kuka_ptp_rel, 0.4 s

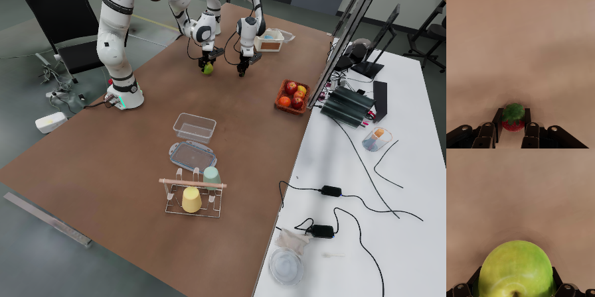R joints 42 27 21 -124 -18 148 95, 244 -38 31, 0 0 -100, -31 -95 0, 79. L joints -33 42 -16 -96 17 136 -42, 475 59 21, 0 0 -100, -23 -97 0, 29. Camera 844 -1189 863, -20 56 -81, 90 43 8

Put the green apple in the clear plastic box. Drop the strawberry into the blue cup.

R: PTP_REL {A1 -3.53, A2 -9.10, A3 3.02, A4 -2.81, A5 5.69, A6 -5.61, A7 -1.80}
R: GRIP(39.2)
L: PTP_REL {A1 1.56, A2 -6.60, A3 -1.52, A4 -1.95, A5 -1.69, A6 -4.43, A7 1.72}
L: GRIP(0.4)
